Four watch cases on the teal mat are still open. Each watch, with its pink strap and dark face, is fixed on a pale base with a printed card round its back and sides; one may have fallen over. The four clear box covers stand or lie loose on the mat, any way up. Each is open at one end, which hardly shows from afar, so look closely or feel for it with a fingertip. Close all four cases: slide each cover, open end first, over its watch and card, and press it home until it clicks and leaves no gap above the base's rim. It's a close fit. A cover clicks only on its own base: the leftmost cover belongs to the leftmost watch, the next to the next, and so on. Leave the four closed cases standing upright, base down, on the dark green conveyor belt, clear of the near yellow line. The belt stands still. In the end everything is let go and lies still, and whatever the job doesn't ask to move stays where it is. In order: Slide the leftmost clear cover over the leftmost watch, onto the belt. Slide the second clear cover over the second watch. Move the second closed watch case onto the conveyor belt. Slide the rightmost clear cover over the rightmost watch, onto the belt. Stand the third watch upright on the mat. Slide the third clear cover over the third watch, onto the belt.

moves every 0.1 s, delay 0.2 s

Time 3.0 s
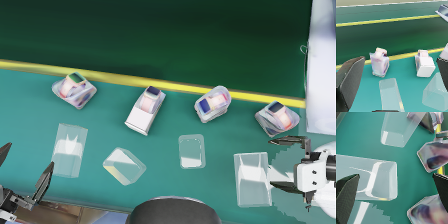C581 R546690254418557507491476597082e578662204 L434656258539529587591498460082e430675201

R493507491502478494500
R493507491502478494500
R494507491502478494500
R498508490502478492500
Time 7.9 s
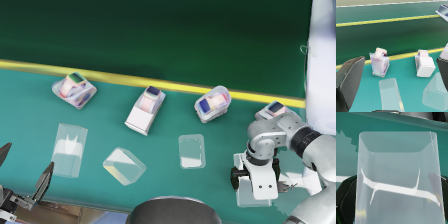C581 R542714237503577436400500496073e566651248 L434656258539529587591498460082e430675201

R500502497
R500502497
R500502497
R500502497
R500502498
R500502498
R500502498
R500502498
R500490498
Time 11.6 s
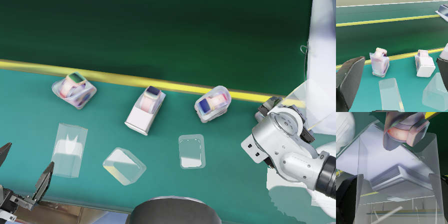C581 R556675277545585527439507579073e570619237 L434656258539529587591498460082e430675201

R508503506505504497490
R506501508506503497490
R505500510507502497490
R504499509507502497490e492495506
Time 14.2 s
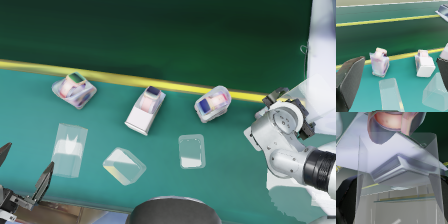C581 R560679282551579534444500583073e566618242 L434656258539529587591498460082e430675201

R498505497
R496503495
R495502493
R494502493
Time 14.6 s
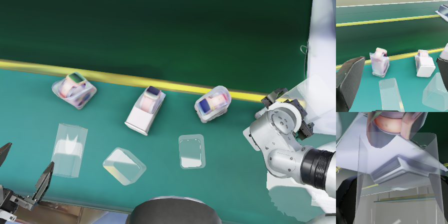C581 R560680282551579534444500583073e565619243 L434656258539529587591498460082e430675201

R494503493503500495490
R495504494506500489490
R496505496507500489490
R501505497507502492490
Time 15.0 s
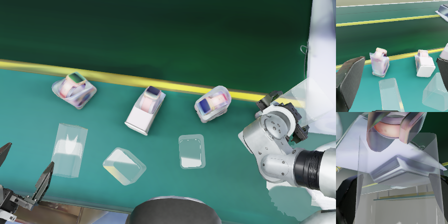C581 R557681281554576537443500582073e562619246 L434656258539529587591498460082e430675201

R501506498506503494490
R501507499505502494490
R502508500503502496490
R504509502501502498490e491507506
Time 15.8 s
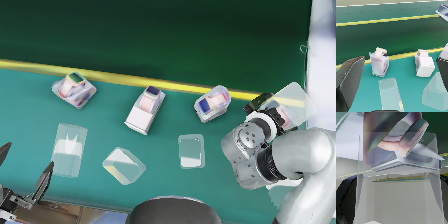C581 R555686282563565543443500582073e550625256 L434656258539529587591498460082e430675201

R503513499
R502512500
R502511500
R502511501
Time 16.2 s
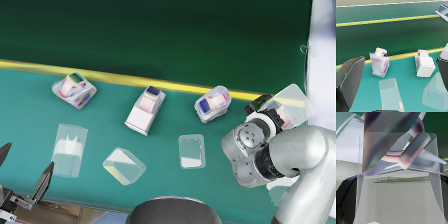C581 R556690282563565542444501583073e549629258 L434656258539529587591498460082e430675201

R502511501
R502507500
R502507500
R501509500
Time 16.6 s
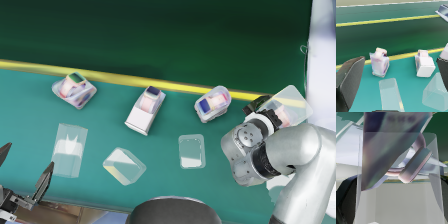C581 R556694282563565542444501583073e549633259 L434656258539529587591498460082e430675201

R501512500
R501509500
R501508501
R502507500
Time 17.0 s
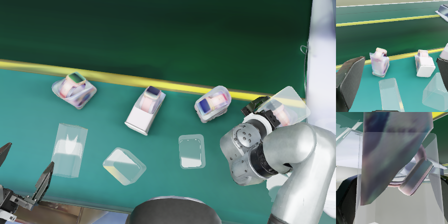C581 R556697282563565542444501583073e548635259 L434656258539529587591498460082e430675201

R501508500
R501508500
R501508500
R502506500
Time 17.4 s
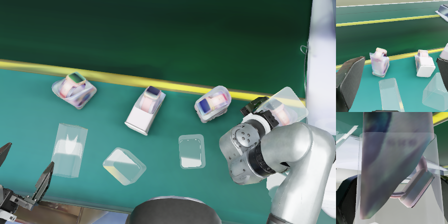C581 R556699283563565542444501583073e548638259 L434656258539529587591498460082e430675201

R502503499
R502501499
R501501499
R501501499
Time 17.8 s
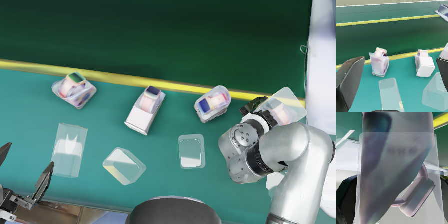C581 R556701283563565542444501583073e548640260 L434656258539529587591498460082e430675201

R501501499
R502501499
R502501499
R502501499
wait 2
R500505500
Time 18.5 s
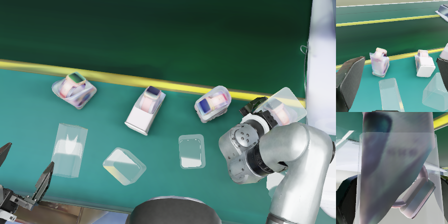C581 R556701283563565542444501583073e548640260 L434656258539529587591498460082e430675201

R499511501500500499490
R498514502
R499514502
R499515497498499500490
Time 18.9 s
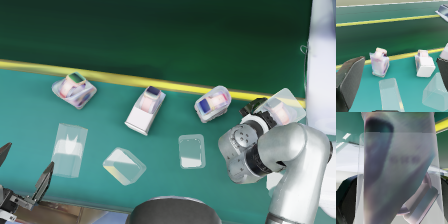C581 R556703283564564542444501583073e547642260 L434656258539529587591498460082e430675201

R499513496498499500490
R498513495497499500490
R499513493496499500490
R499513491494499500490
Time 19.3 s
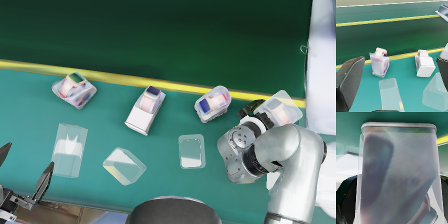C581 R556708283564564543443501582073e547646260 L434656258539529587591498460082e430675201

R499512490493499500490
R499513489492499499490
R499514488492499499490
R499513488492499499490e505509498
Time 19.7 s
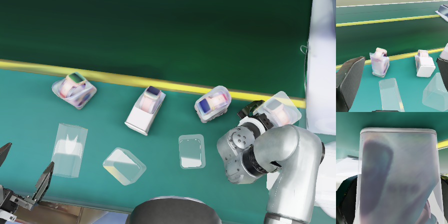C581 R556709282564564543443501582073e547647259 L434656258539529587591498460082e430675201

R499513489492498500490e506508497
R499507495496498500490
R499502500499499500490
R500495501500499500490
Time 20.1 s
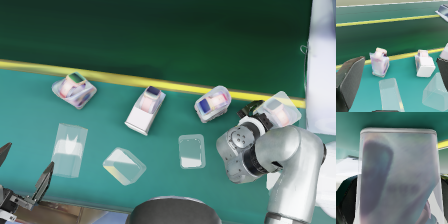C581 R556709282564564542444502583073e548648259 L434656258539529587591498460082e430675201

R500488502501499500490
R500481502
R500475502
R501483499
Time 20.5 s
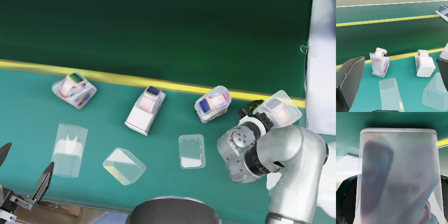C581 R556707283563565543443502582073e548646259 L434656258539529587591498460082e430675201

R500492498
R500499498
hold
hold
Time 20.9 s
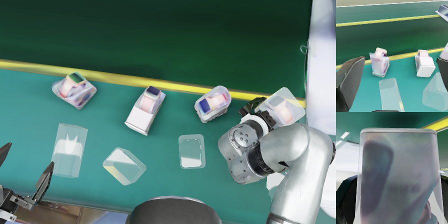C581 R556702283563565543442502582073e548641259 L434656258539529587591498460082e430675201

hold
hold
hold
R506500506499497500490
R513501511498494499490
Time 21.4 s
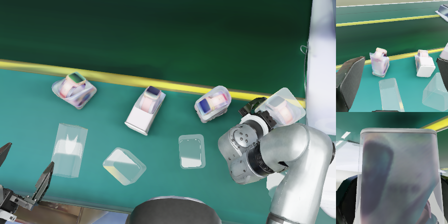C581 R556702283563564543443502582073e549641259 L434656258539529587591498460082e430675201

R522502519498490498490
R526502525499487497490
R524501533499488497490
R518500538500489498490
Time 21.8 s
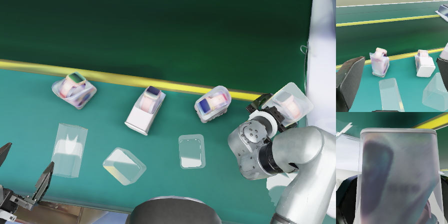C581 R561702286561564545438504578073e553639258 L434656258539529587591498460082e430675201

R509500531500492499490e512502494
R501499531500495500490e506505497
R491498537501494501490
R490497534502495501490
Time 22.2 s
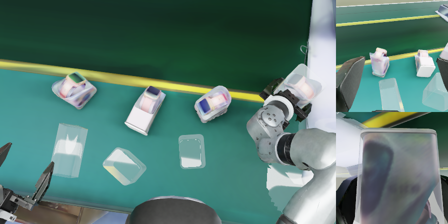C581 R568703297558564551430506571073e558638255 L434656258539529587591498460082e430675201

R490500530501497503490
R491502525500498503490
R490502526501498503490
R492501522501498503490
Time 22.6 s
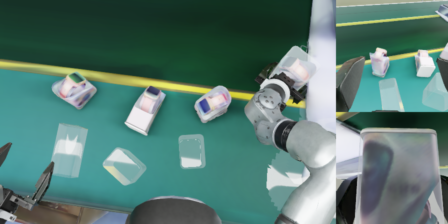C581 R564703307554564555426505567073e557640256 L434656258539529587591498460082e430675201

R496504515
R499507509
R500508506
R501506505
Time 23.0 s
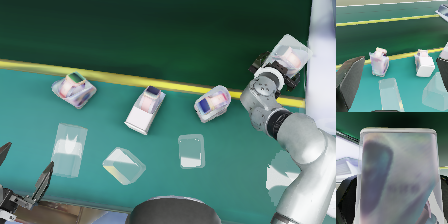C581 R561705313551565556423504564073e554642258 L434656258539529587591498460082e430675201

R501502505
R501502504
R501503503
R501505503
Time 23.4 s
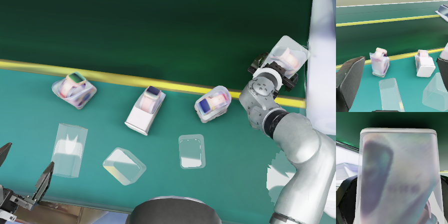C581 R561708314550566556423504564073e552645258 L434656258539529587591498460082e430675201

R502503503
R502500503
R502500502
R501499502
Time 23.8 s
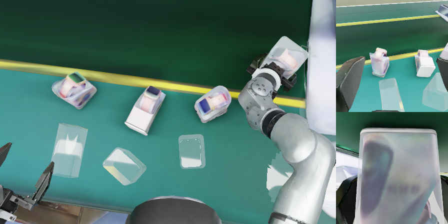C581 R561710314550565556423503564073e552647258 L434656258539529587591498460082e430675201

R501499502
R501499502
R501499502
hold
hold
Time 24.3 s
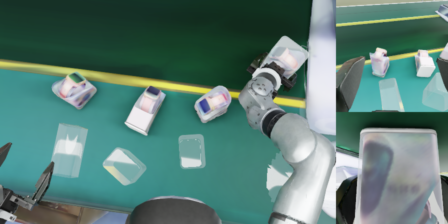C581 R561710314550565556424503565073e552647258 L434656258539529587591498460082e430675201

hold
hold
R500500500500500500514
R500500500500500500510
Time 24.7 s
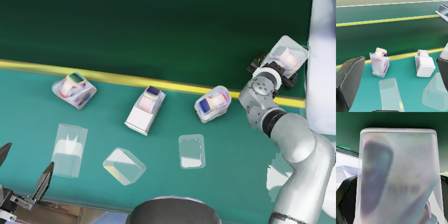C581 R562710315550565557424503565073e552647258 L434656258539529587591498460082e430675201

R500500500500500500508
hold
hold
hold
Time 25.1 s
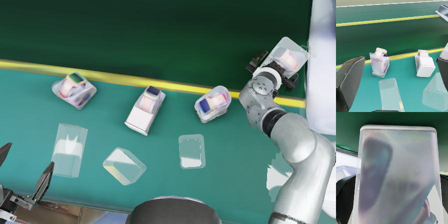C581 R562709315550565557424502565081e552646258 L434656258539529587591498460082e430675201

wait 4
R500491500
R500481500
R500475499
R500475497
R500477497
R500476497
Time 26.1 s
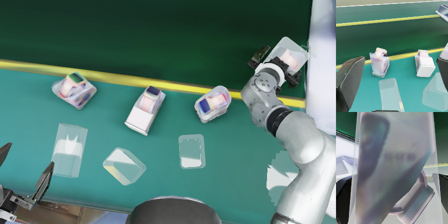C581 R562703315550565557424501565081e553641258 L434656258539529587591498460082e430675201

R500471498
R500467498
R498464499500497500500
R497465500501496500500
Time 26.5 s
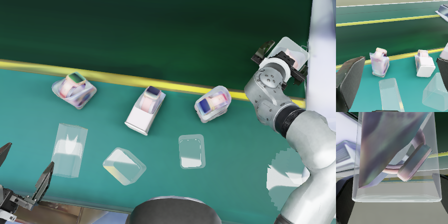C581 R562692315550565557424501565081e556634256 L434656258539529587591498460082e430675201

R492473505504490501500
R487480510507485502500
R484490513510481504500e514502492
R482495514511480504500e513507494
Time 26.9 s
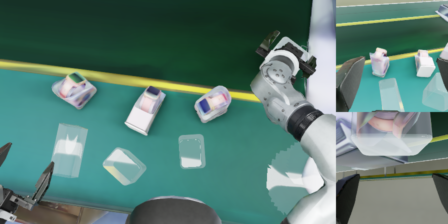C581 R561680317546563563420497561081e558626252 L434656258539529587591498460082e430675201

R480498513512480505500
R478497513513479505500
R480498509513480505500
R480499507512479504500
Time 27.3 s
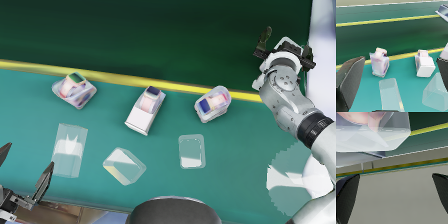C581 R556680321527557578410487541081e563628250 L434656258539529587591498460082e430675201

R482499503511479504500
R483499501511479504500
R483498497511480504500
R482497495510479503500
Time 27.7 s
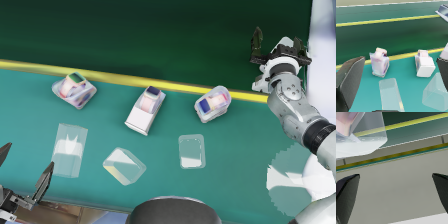C581 R550680323505546588404478516081e566631249 L434656258539529587591498460082e430675201

R483495492510479503500
R483496489509478503500
R484496486509479503500
R484495484509479502500
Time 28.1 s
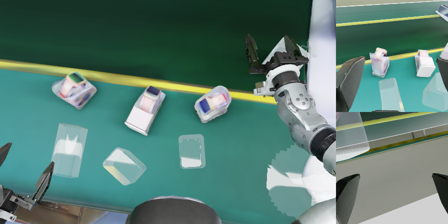C581 R545680321481536591404474490081e568634246 L434656258539529587591498460082e430675201

R483496481509479502500
R483497480509479502500
R482498477509479502500
R482499476510479502500e507513493
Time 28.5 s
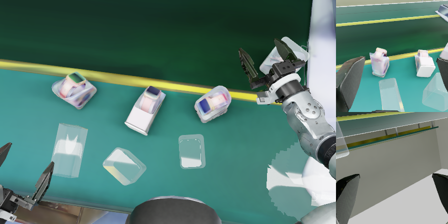C581 R539679315458526587410473464081e571637244 L434656258539529587591498460082e430675201

R483499473510479501500e507514493
R482496473511479502500
R482493472512479502500
R484497470511479502500
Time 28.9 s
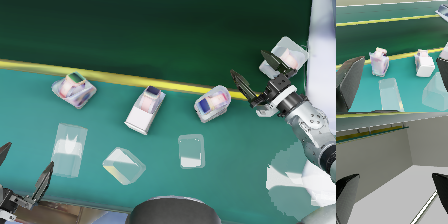C581 R534681306437518576423477441081e573641242 L434656258539529587591498460082e430675201

R484499467510479502500
R485499466510479502500
R487500464510479501500
R488501463510479501500
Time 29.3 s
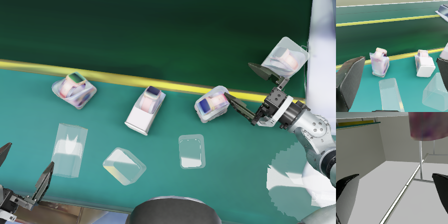C581 R528680296420509559440484422081e573645241 L434656258539529587591498460082e430675201

R488502461509479501500
R489504461508478501500
R489506462506479501500
R490509464505481501500
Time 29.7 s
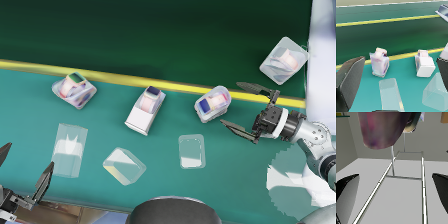C581 R524681283407503538462493408081e573648240 L434656258539529587591498460082e430675201

R491511467504483501500
R492512470503484501500
R495508481502490501500
R496509484501492501500e499512496
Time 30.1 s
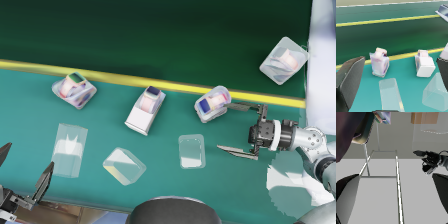C581 R520684271401501515485498401081e573653240 L434656258539529587591498460082e430675201

R496510486501493501500e499512495
R495510485500492501500
R496506491500495500500
R498505492500496500500
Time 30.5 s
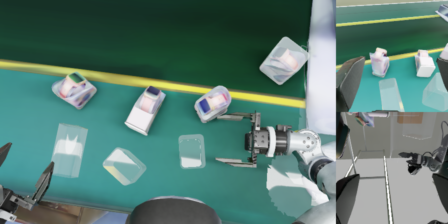C581 R518688265400500505495500400081e572657240 L434656258539529587591498460082e430675201

R498506492499496500500
R497506491499496501500
R498506492499497501500
R498505493500497501500
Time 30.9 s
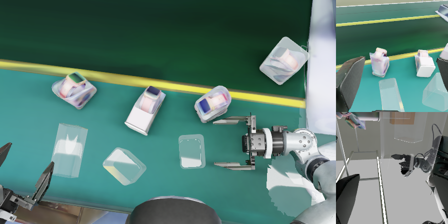C581 R517690263400501498502501400081e571659240 L434656258539529587591498460082e430675201

R498505493500497500500
R498504494
R499503495
R500503496
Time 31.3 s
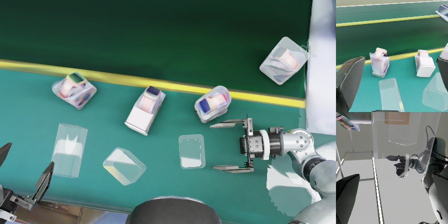C581 R516691261400501494506502400081e570660240 L434656258539529587591498460082e430675201

R500502497
R500502497
R500501497
R500501497
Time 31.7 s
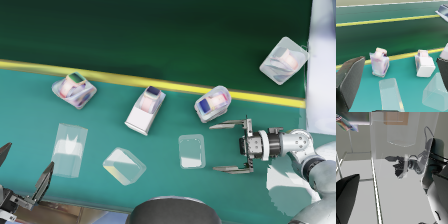C581 R516692261400501494506502400081e570660240 L434656258539529587591498460082e430675201

R500501498
hold
hold
hold
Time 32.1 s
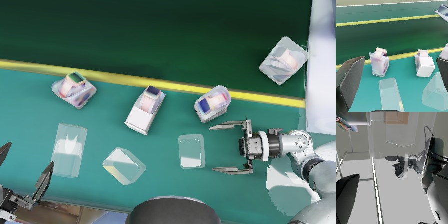C581 R516692260400501494506501400081e570661240 L434656258539529587591498460082e430675201

hold
R490500498499499500500
R482500496
R478501494
R484501495
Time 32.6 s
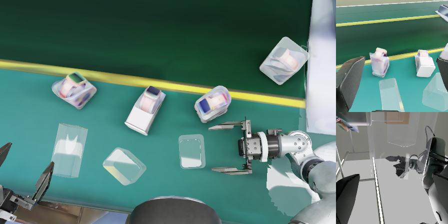C581 R515692260400500494506501400081e569661241 L434656258539529587591498460082e430675201

R487501496
R488500498
R488499498
R490499499
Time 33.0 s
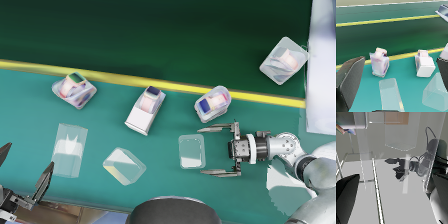C581 R509692259400501494506500400081e568661242 L434656258539529587591498460082e430675201

R491500499
R491500499
R493499499
R494499499
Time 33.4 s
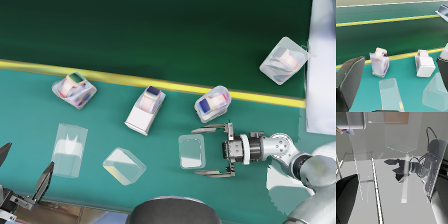C581 R506692259400500494506500400081e567661244 L434656258539529587591498460082e430675201

R494500500
R496500500500499500479
R498500500500499500479
R499499501500499500487
